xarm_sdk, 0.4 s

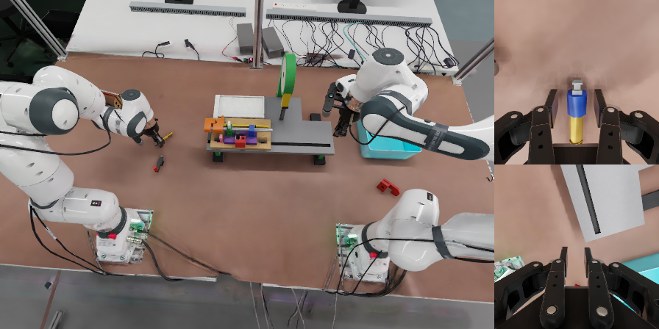R 343 -330 330, 1 0 -100, 96 -28 1, 22. L 419 459 16, -2 2 -100, 66 75 0, 40. Camera -163 -22 1113, 41 2 -91, 7 -100 1
right.set_servo_cartesian([342.7, -329.9, 330.4, 179.7, -0.2, 73.6])
right.set_gripper_position(216)
left.set_servo_cartesian([419.3, 459.1, 15.6, -180.0, -1.9, 139.0])
left.set_gripper_position(391)

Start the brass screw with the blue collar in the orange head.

right.set_servo_cartesian([342.8, -329.9, 330.4, 179.7, -0.2, 73.6])
right.set_gripper_position(214)
left.set_servo_cartesian([422.5, 458.8, 16.7, -180.0, -1.9, 138.9])
left.set_gripper_position(386)
